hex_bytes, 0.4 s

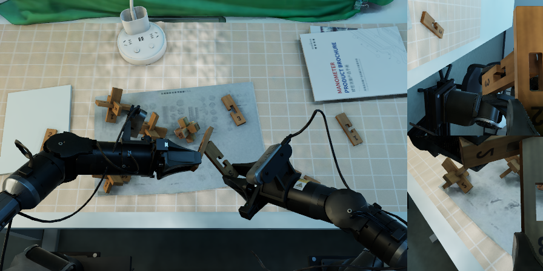R 55 665 196, -75 52 41, 58 22 78, 25. L -25 623 211, 94 33 8, 33 -94 3, 24. Camera 855, 0 92 38, 100 0 0

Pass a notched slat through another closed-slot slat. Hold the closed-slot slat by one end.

8547FB79680A6547F1FFF7F77FE800800800800FFF
